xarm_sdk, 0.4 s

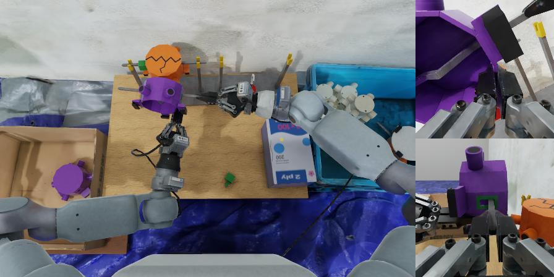R 488 34 431, 15 99 -4, 99 -15 4, 7. L 473 96 400, 99 -14 5, -10 -88 -46, 4. Camera 143 1 1184, 28 1 -96, 0 -100 -2
right.set_servo_cartesian([488.1, 34.1, 430.7, 133.8, -86.8, 127.7])
right.set_gripper_position(59)
left.set_servo_cartesian([472.6, 95.5, 399.7, -83.3, -62.4, -104.3])
left.set_gripper_position(30)

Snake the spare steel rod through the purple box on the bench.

right.set_servo_cartesian([488.8, 34.2, 431.6, 131.7, -86.8, 130.2])
right.set_gripper_position(221)
left.set_servo_cartesian([472.6, 95.5, 399.7, -83.1, -62.5, -104.5])
left.set_gripper_position(0)
